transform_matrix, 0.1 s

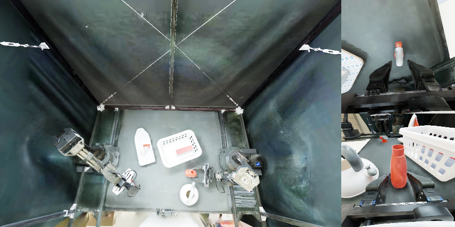R -88 -164 29, 10 96 -26, 99 -10 0, 48. L -146 273 58, -3 -5 -100, -84 55 0, 46. Camera -174 11 1146, 44 -1 -90, 2 -100 2
right matrix: 0.027 0.995 0.098 -0.088 0.254 -0.101 0.962 -0.164 0.967 -0.001 -0.255 0.029; gripper: 0.048
left matrix: -0.548 -0.836 -0.033 -0.146 -0.835 0.548 -0.049 0.273 0.059 0.000 -0.998 0.058; gripper: 0.046

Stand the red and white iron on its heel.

right matrix: 0.034 0.995 0.091 -0.091 0.250 -0.097 0.963 -0.162 0.968 -0.010 -0.252 0.026; gripper: 0.005
left matrix: -0.541 -0.841 -0.004 -0.149 -0.841 0.541 -0.001 0.265 0.003 0.003 -1.000 0.040; gripper: 0.047
